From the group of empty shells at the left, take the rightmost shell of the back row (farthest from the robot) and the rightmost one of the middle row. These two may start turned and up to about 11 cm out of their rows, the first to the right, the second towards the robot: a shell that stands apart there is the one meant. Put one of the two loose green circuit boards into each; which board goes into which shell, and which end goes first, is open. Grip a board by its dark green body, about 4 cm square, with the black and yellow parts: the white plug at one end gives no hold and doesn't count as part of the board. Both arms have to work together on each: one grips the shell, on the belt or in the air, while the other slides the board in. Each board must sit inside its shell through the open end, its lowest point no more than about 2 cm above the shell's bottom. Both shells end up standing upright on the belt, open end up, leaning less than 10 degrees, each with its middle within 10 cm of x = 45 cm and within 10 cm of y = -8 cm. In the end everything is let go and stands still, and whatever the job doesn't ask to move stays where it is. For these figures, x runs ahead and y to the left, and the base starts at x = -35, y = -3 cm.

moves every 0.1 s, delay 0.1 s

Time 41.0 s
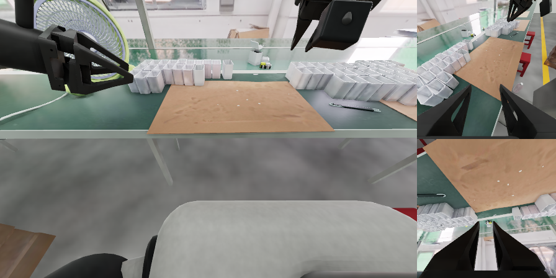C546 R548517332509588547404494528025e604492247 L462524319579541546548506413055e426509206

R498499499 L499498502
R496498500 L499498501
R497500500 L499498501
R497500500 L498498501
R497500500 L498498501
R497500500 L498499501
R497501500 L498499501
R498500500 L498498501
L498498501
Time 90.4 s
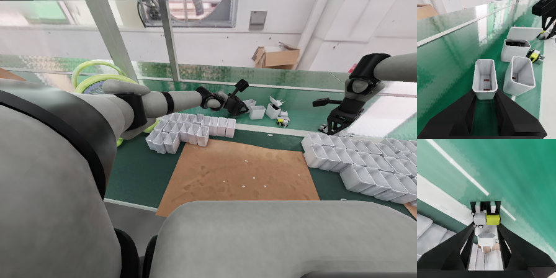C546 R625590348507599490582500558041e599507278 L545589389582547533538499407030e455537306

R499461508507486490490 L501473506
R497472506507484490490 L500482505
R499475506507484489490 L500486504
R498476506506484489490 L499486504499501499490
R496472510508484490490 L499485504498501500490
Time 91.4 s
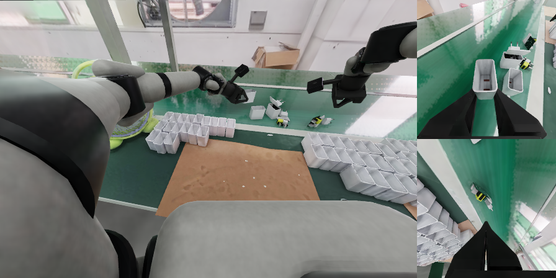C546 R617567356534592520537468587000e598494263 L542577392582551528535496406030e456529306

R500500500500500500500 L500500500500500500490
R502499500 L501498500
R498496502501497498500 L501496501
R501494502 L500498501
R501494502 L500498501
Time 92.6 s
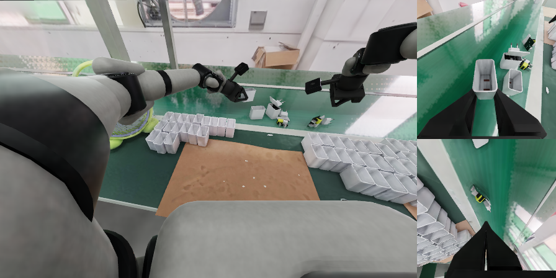C546 R616566357534591523530466589000e598494262 L542576392582551527534494406030e457528306

R504508496492484500500 L501498500
R508508495492485500500 L501498500
R506510495491484500500 L501498500
R506511496491484500500
R506511495491484500500
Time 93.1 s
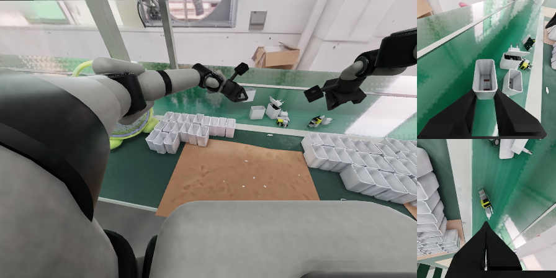C546 R614571357526594520497480598000e599495261 L542576392582551527534494406030e457528306

R506511495491484500500
R505511496491484501500
R504510498492484501500
R503514499494489500500
R502519500496492499500
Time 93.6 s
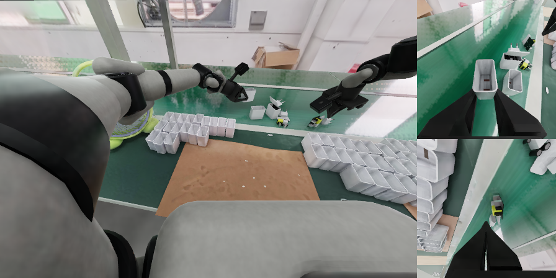C546 R616577354520597512470495595000e601498264 L542576392582551527534494406030e457528306

R497519504498495500500
R497515508
R496506512
R495499515
R496493516
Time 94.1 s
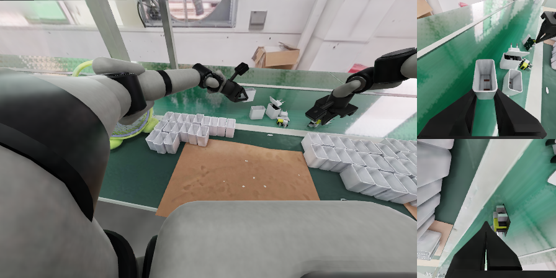C546 R616586355520598507464500593000e601501269 L542576392582551527534494406030e457528306

R496493514
R496494512
R495494512
R495493513
R494493513e499503508
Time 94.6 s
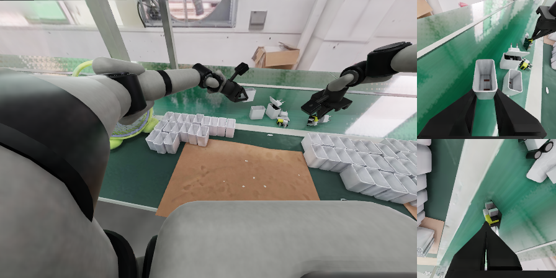C546 R614584361521597509464499593000e599502273 L542576392582551527534494406030e457528306

R494491513500500499540e499502507
R496490512501500498540
R500488512501501497540
R503486514502501497532
R503490510502501498519
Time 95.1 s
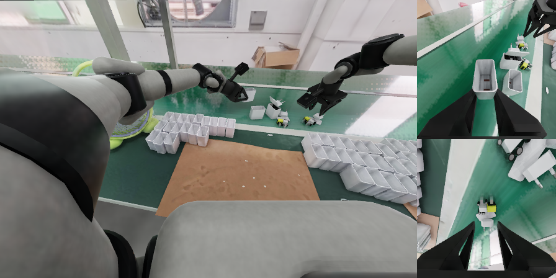C546 R612579368522597510463499593049e597503277 L542576392582551527534494406030e457528306

R501496503500500499508
R501498501
R501498501
R500498502
R500498502
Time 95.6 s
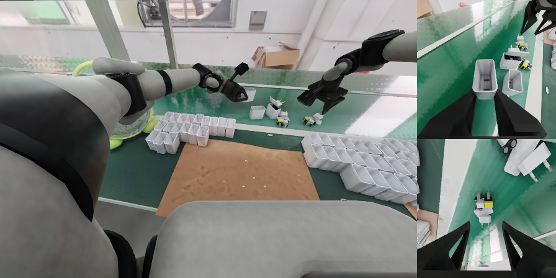C546 R612578369523597510464499593062e597504278 L542576392582551527534494406030e457528306

R500497502
R500497501
R500497501
R500497501
R500497501
R500497501
R500498501
R500498501
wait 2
R503507501499500504500
R506515500497500509500
R508520499496500510500
R506521497496500507500
R500514499498500504500
R497509501
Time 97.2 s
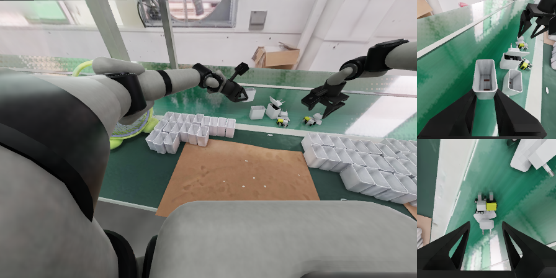C546 R616584369513599506463499593062e597508281 L542576392582551527534494406030e457528306

R497507502
R499507501
R499508501
R500508501
R499508501
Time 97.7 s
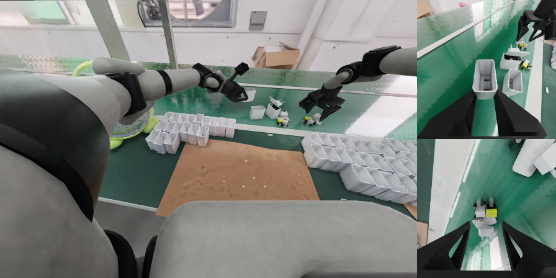C546 R615587369511599505463499593062e598510283 L542576392582551527534494406030e457528306

R500506501
R500503502
R500501502
hold
R502501501
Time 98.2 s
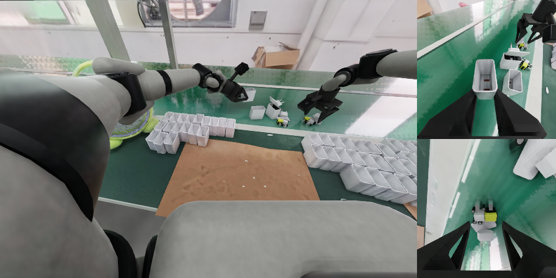C546 R614589369511599505463499593062e598510283 L542576392582551527534494406030e457528306

R502500502500501501460
R501500501500500500460
R500500500500500500460
R499500499500500500460
R499499500500500501460
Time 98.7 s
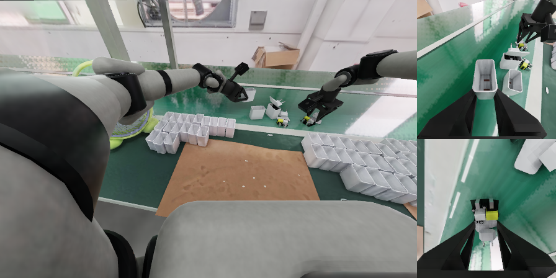C546 R615590370511599506464499593041e597511283 L542576392582551527534494406030e457528306

R498499500500500501460
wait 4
R500499500500500500514
R500499500500500500512
R500499500500500500511
hold
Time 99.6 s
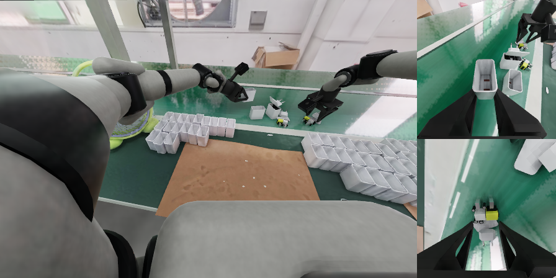C546 R615590370511599506464499593050e597511283 L542576392582551527534494406030e457528306

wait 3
R499501499
R498503499
R496504499
R498504499
R498503499
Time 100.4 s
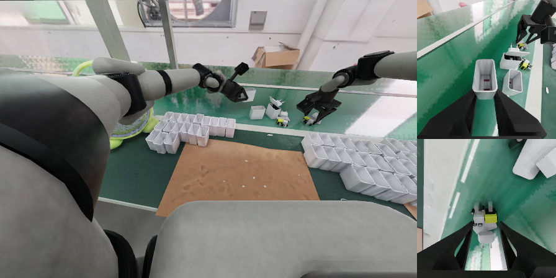C546 R614590369511599505463499593052e597511283 L542576392582551527534494406030e457528306

R500501500
R500500500500500500460
R500500501500500500460
R501500500500500500460
R501500500500500500460
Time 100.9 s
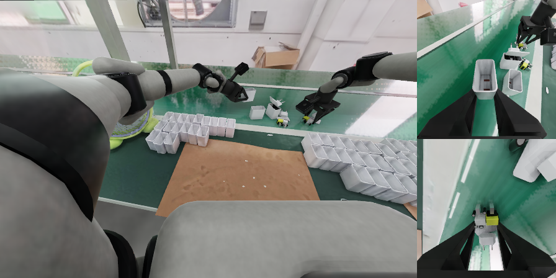C546 R613591369511599505463499593042e597511283 L542576392582551527534494406030e457528306

R501500500500500500460
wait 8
R499485499502499500490 L500495498
R498470499503497499490 L499491497
R497465499503497499490 L499489497
R495459504508494498490 L495490494
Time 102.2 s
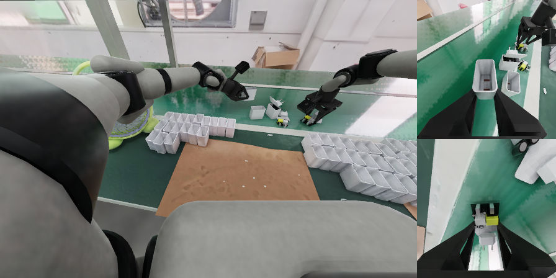C546 R613589368511599506461499592042e598510282 L543574392582551526534495406030e457528306

R491459504511489497490 L493491491498500500490
R493469504509491497490 L493494495
R493471505509492496490 L491495493495501501490
R486470506512489496490 L490495487491503502490
R477465509514487496490 L488493485489504502490
